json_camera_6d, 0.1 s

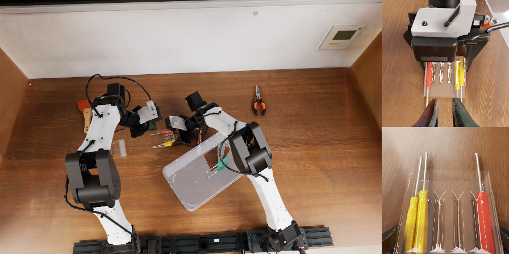R -78 39 1013, -74 46 49, -24 -86 44, 75. L -141 0 899, 58 22 78, 27 86 -44, 13. Camera 940, 1 -45 -89
{"right": {"position": [-0.078, 0.039, 1.013], "rotation": [-0.622, -0.214, -0.753, -0.241, -0.863, 0.444], "gripper": 0.075}, "left": {"position": [-0.141, 0.000, 0.899], "rotation": [0.768, -0.468, -0.438, 0.269, 0.855, -0.443], "gripper": 0.013}}

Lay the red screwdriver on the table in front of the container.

{"right": {"position": [-0.078, 0.039, 1.013], "rotation": [-0.621, -0.215, -0.754, -0.241, -0.863, 0.445], "gripper": 0.060}, "left": {"position": [-0.161, 0.013, 0.968], "rotation": [0.772, -0.448, -0.451, 0.218, 0.853, -0.474], "gripper": 0.014}}
